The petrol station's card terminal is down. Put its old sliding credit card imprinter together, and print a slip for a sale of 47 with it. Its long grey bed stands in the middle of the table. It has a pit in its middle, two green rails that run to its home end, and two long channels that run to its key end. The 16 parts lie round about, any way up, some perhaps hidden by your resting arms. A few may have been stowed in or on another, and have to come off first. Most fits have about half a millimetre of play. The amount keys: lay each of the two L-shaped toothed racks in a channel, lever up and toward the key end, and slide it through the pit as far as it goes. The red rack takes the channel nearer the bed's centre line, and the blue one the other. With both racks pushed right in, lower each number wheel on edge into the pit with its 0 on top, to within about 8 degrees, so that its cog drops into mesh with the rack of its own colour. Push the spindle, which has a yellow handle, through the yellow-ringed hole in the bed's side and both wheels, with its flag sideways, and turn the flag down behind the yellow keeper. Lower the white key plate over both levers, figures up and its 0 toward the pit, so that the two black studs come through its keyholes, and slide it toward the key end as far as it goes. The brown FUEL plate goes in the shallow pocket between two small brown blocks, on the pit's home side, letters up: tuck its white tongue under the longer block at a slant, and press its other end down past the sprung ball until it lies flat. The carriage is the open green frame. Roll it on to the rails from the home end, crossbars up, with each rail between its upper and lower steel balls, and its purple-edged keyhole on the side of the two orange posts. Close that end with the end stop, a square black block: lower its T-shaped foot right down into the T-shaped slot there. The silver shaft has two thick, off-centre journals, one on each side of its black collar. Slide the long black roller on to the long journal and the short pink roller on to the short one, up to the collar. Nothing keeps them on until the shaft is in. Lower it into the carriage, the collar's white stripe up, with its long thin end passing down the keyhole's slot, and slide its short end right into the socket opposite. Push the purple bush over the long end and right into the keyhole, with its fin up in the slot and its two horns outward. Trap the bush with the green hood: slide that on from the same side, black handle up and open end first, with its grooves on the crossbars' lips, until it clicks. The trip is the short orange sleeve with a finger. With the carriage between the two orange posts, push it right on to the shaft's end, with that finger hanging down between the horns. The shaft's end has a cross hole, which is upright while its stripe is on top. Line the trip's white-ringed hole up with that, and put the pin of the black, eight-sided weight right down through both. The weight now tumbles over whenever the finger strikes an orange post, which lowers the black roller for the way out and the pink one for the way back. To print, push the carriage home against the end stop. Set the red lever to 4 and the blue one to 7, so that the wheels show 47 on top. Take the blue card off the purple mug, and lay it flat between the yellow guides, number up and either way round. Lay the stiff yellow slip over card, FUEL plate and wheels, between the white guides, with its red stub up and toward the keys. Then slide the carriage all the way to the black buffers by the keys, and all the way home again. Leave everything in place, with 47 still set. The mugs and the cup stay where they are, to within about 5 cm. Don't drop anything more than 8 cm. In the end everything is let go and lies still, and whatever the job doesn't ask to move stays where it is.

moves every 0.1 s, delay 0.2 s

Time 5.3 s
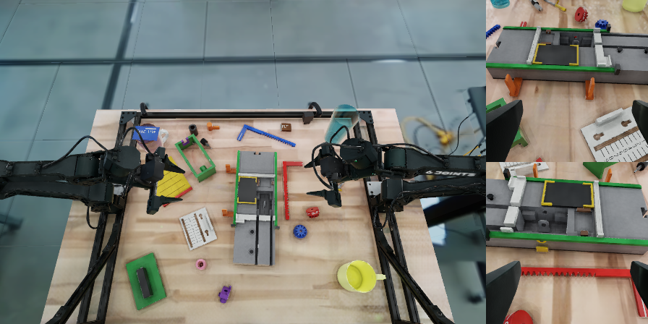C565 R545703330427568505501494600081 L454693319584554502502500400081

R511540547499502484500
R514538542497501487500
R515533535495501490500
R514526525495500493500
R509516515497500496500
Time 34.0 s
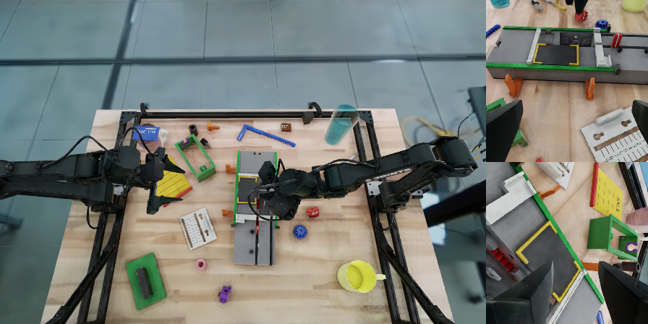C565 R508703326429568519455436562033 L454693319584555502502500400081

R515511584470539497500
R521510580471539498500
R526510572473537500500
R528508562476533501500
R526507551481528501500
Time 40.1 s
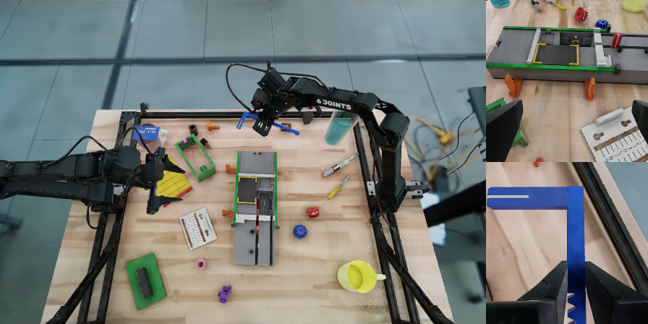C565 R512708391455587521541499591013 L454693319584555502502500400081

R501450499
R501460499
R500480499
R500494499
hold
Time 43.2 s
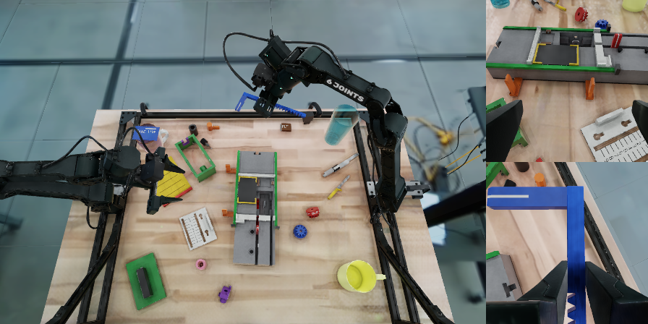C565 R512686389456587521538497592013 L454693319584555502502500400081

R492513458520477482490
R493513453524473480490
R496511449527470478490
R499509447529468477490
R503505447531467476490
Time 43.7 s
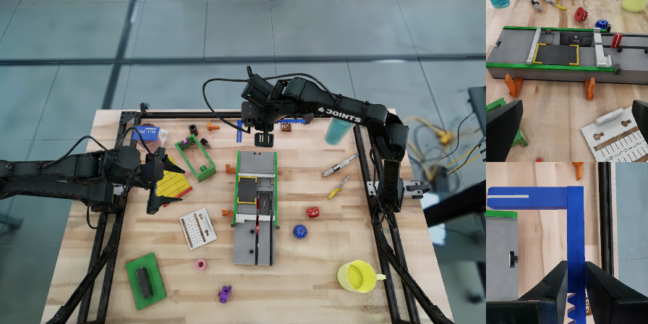C565 R508692368470588538491458590013 L454693319584555502502500400081

R506502448532468477490
R508499451531470479490
R510497455529472481490
R510494461527476483490
R509494468523481486490
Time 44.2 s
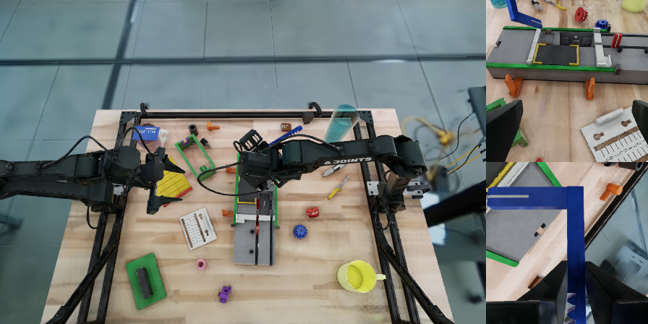C565 R510692342471571565431438538013 L454693319584555502502500400081

R508495477517486490490
R505497487510492494490
R502499495504497498490
hold
hold
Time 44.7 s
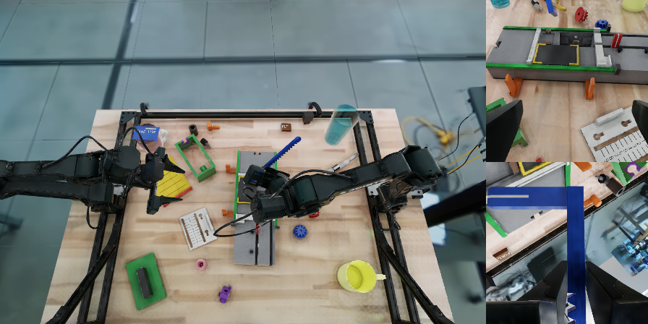C565 R513689331465558574417444505013 L454693319584555502502500400081

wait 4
L501500500
L506498501
L512495502499499497500
L518494503498499495500
L524493504498499494500
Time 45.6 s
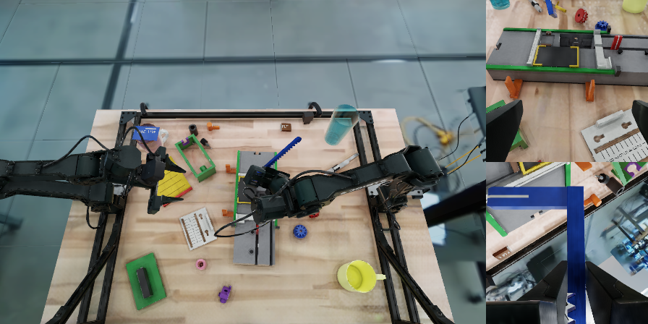C565 R513689331466558574417444505013 L456692319585553502503500400081

L528494505498498494500
L531492505498498493500
L534493506497497492500
L535494506497497491500
L536495507497498490500
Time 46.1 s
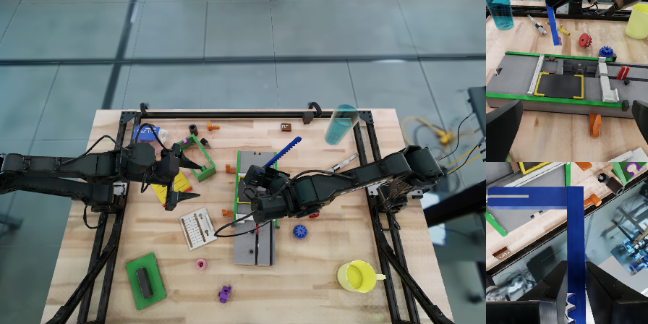C565 R513689331466558574417444505013 L470689321590544503505496400081

L535497507497498490500
L534498508496498490500
L532500506496498490500
L529502507497498490500
L526504507497499491500
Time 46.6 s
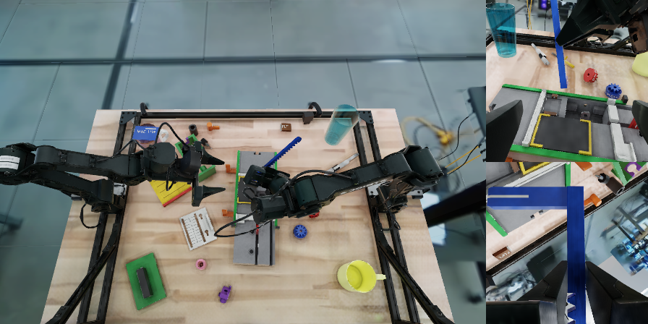C565 R513689331466558574417444505013 L487688325596528505509489401081

L523505507497499492500
L519505506497499492500
L515506505498499493500
L513505504498499494500
L510505504498499495500
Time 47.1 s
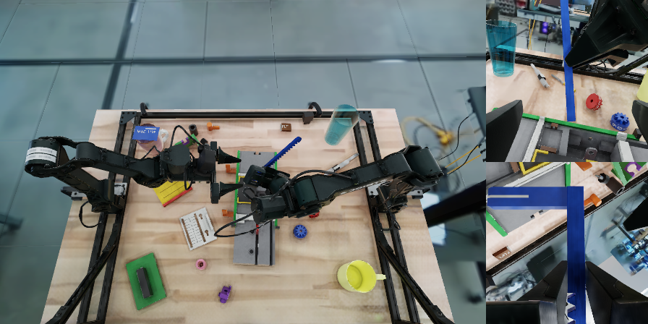C565 R513689331466558574417444505013 L498691328599514506509483402081

L507503503499500496500
L503503501
hold
hold
hold
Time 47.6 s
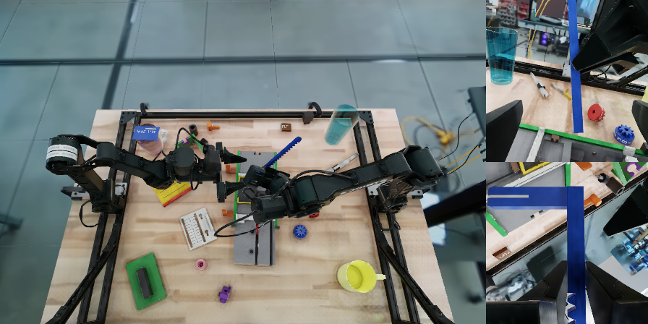C565 R513689331466558574417444505013 L501692330599509507508481402081

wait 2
L505501500499500500460
L509502500498500500460
L510501500499500499460
L508501499499500499473
L508501499499500500485
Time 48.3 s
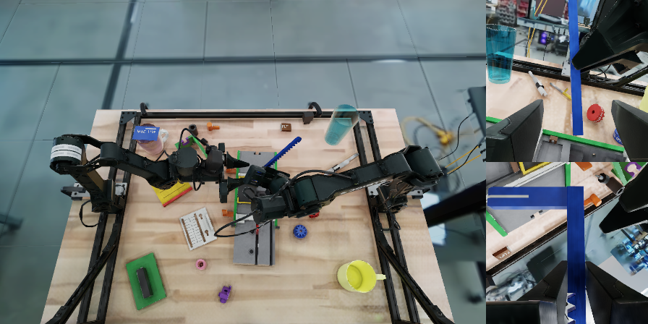C565 R513689331466558574417444505013 L503693329599509506508479402038

L507501499499500500494
L506500500
L506500500
L506500501
L505500501
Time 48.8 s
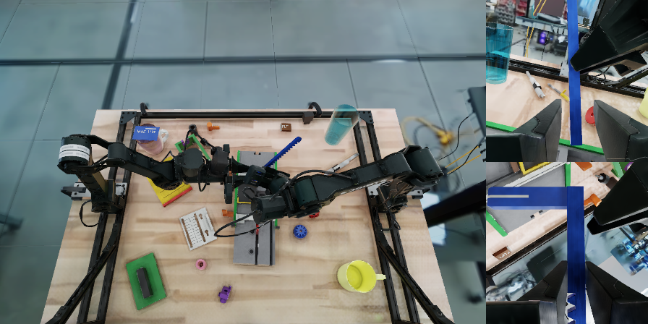C565 R513689331466558574417444505013 L507694329599509506508479403023

L505500501
L505499501
L505499500
L505500500
L505499501
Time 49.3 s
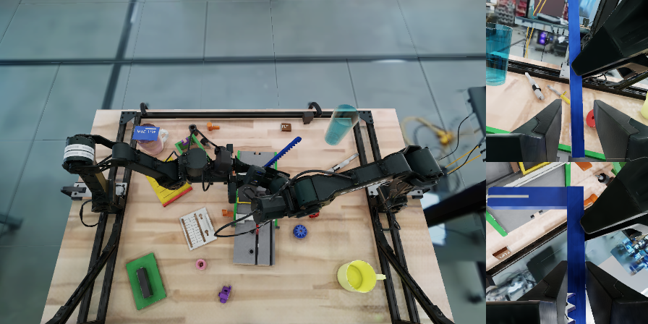C565 R513689331466558574417444505013 L509694329599509506508479403023

L505499501
L506499501
L505500501
L503500500500500500477
L501499500500500500477
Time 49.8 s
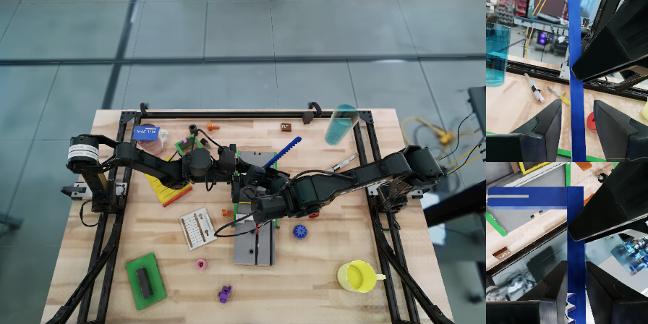C565 R513689331466558574417444505013 L512694329599509506508479403023

L500499501500500500488
L501500500500500500492
L501499500500500499492
L500499500500500499492
hold
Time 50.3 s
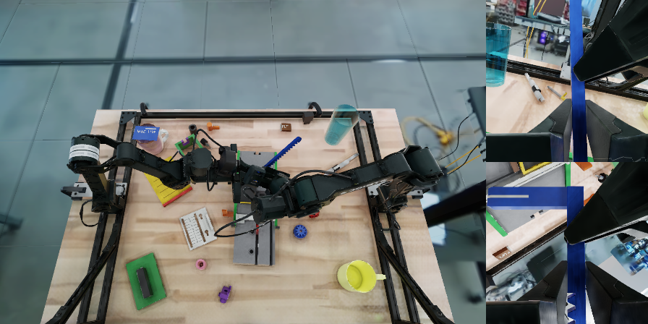C565 R513689332466558574417444505013 L512694330599509506508479403009

hold
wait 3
R500500500500500500514
R500500500500500500514
R500500500500500500512
hold
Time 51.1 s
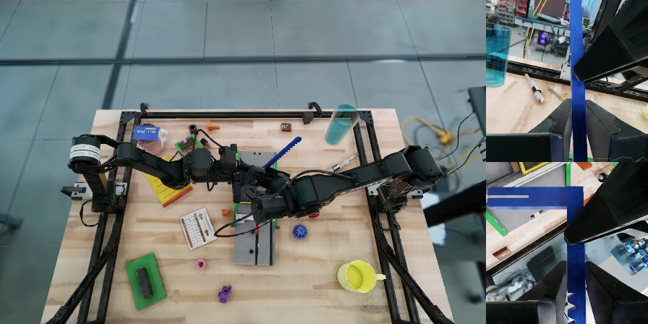C565 R513689332466558574417444505024 L512694330599509506508479403009

hold
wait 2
R504494492
R508488483
R507488483500500500540
R505491489500500500540
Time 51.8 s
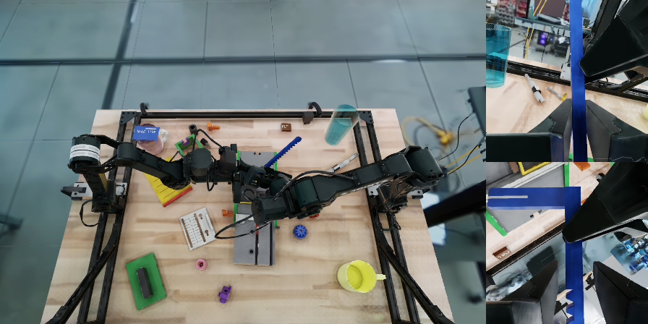C565 R515687328466557574417444505026 L512694330599509506508479403009

R502496495500500500540
R501499499500500500524
R500500500500500500512
hold
hold
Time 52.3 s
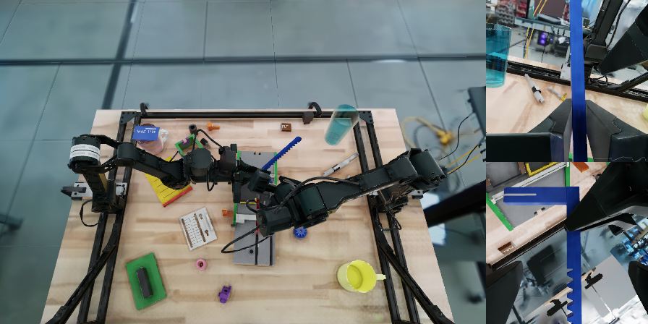C565 R516685326466557574417444505081 L512694330599509506508479403009

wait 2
R500499499499500501500
R501499497497499504500
R501497494494498508500
R501494491491498512500
R500492487488497516500
R501490485485496519500
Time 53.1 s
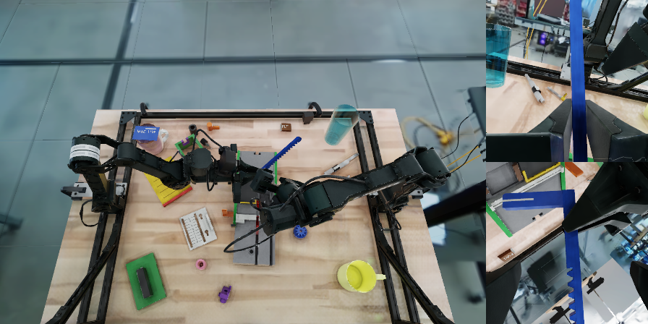C565 R516683324459559570423437508081 L512694330599509506508479403009

R501486482483494522500
R502482481482493524500
R504479479481492525500
R507476479481491525500
R509472479480490526500
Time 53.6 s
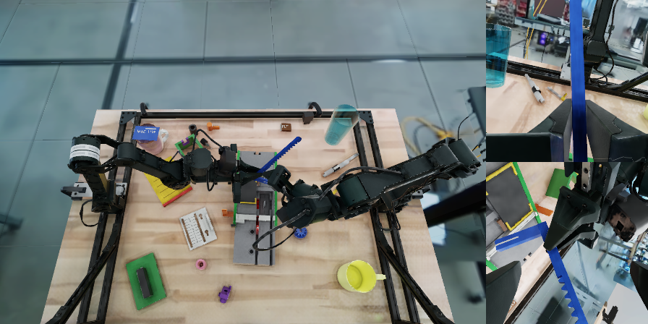C565 R517676315431555547450417523081 L512694330599509506508479403009

R511470479481489527500
R515469480482488527500
R518468482483487526500
R521469484484487524500
R522470486486488522500
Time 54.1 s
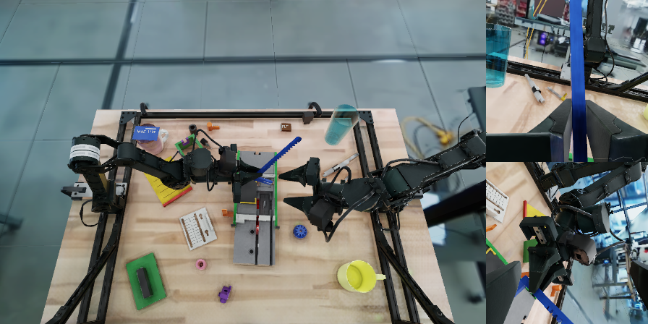C565 R523660305405526518484412545081 L512694330599509506508479403009

R522474488488489520500
R522478491490491518500
R519482493492492515500
R515487495494494511500
R509493498497497506500
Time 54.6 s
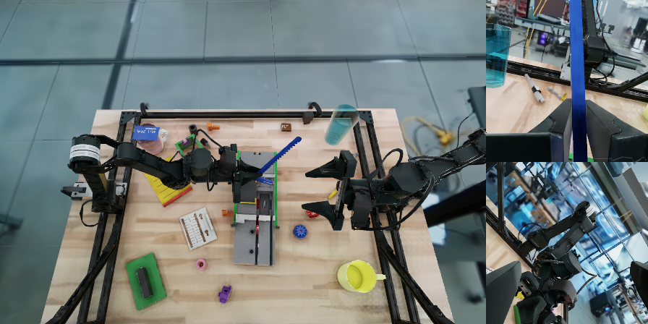C565 R533648300400495499503421561081 L512694330599509506508479403009

R504497499
hold
hold
hold
hold
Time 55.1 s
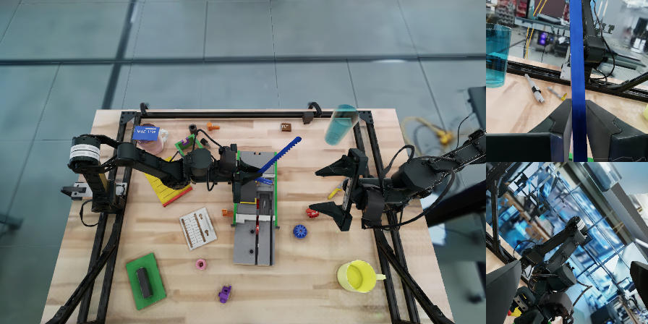C565 R535646299401489496506423563081 L512694330599509506508479403009

L505488495498499497492
L514456482492498487492
L520416465483497475492
L515390453475498466492
L502385450469501464492
L489402456470504469492
L487436472478503480492
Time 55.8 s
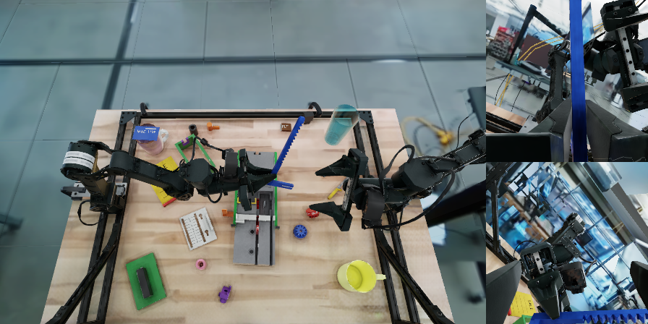C565 R535646299401489496506423563081 L519655312594470512495449414009

L493474489491501492492
L499495499
hold
hold
hold
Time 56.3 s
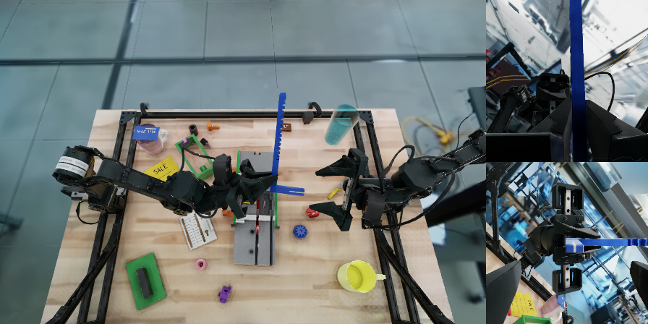C565 R535646299401489496506423563081 L516639305588456518483436426009

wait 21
R496499499500500501460
R493498499500501501460
R491498499500502501462
R492498499500502502481
R492498498500502502493
